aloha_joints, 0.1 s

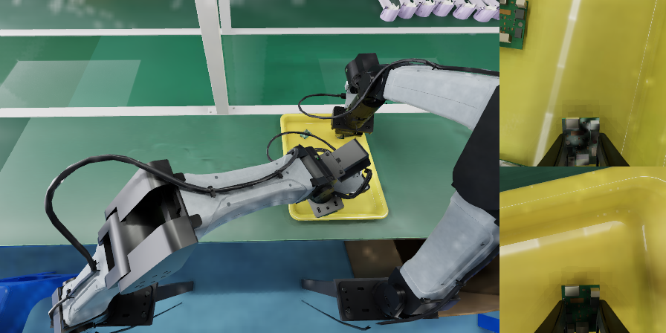R joints 4 118 85 -47 6 16, 428 -293 28, 19 -8 -98, -20 -98 4, 22. L joints -65 137 112 -40 7 9, 223 -206 23, 7 -43 -90, -97 -25 5, 22. Camera 57 -5 552, 45 -1 -89, -2 -100 1
[-1.127, 2.399, 1.952, -0.696, 0.122, 0.153, 0.22, 0.076, 2.057, 1.492, -0.815, 0.101, 0.271, 0.22]

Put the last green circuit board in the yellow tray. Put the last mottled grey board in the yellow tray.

[-1.130, 2.395, 1.939, -0.593, 0.080, 0.142, 0.00, 0.071, 2.055, 1.483, -0.778, 0.063, 0.248, 0.00]
